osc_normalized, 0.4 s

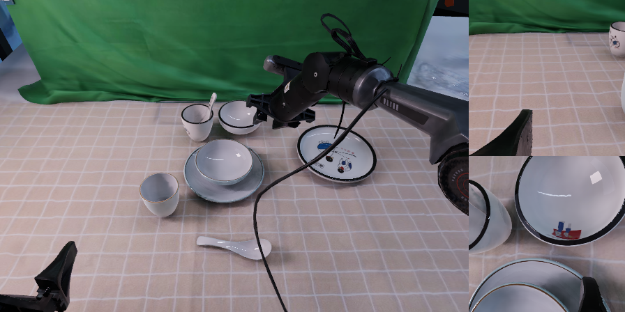R 509 -49 105, 45 30 -84, 6 -95 -31, 40. L 177 286 154, 97 -5 -25, -5 -100 2, 99. Camera 14 31 518, 68 -2 -73, 1 -100 3

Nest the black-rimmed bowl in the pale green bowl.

[0.183, -0.050, 0.008, -0.016, -0.149, 0.110, 0.19, 0.000, 0.000, 0.000, 0.000, 0.000, 0.000, -1.00]
